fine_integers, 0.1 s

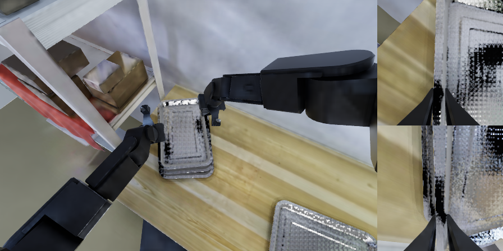R 620 -42 51, 5 25 -97, -10 97 24, 14. L 532 145 44, 49 -19 -85, 7 -96 26, 16. Base. Camera 221 24 647, 50 1 -87, -1 -100 -1
62040,-4156,5096,-1413,30578,3809,1444,53163,14486,4380,28083,2029,7307,1551,0,0,0

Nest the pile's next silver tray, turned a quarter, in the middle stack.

61590,-3887,6848,-1420,30959,3772,0,52608,14704,6336,28202,2235,6665,0,0,0,0
